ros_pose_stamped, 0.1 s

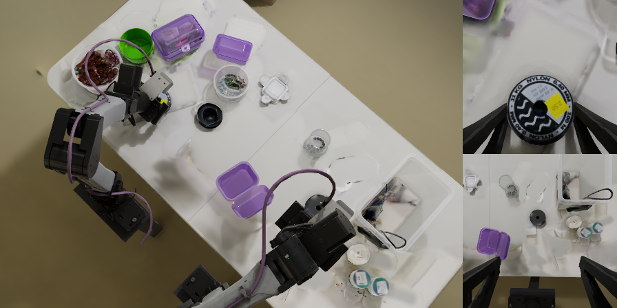R 271 -240 308, 44 2 -90, 1 -100 -2, 90. L 281 322 23, 47 0 -88, 1 -100 1, 71. Camera 73 -186 1379, 18 17 -97, 69 -72 0
right_pose: {position: {x: 0.2713, y: -0.2403, z: 0.3081}, orientation: {x: -0.974, y: -0.002, z: -0.228, w: 0.009}}
right_gripper: {position: 0.0896}
left_pose: {position: {x: 0.2808, y: 0.3215, z: 0.0225}, orientation: {x: 0.970, y: 0.007, z: 0.245, w: 0.003}}
left_gripper: {position: 0.0711}

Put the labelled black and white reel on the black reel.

left_pose: {position: {x: 0.2865, y: 0.3096, z: 0.0616}, orientation: {x: 0.969, y: -0.004, z: 0.247, w: 0.004}}
left_gripper: {position: 0.0562}
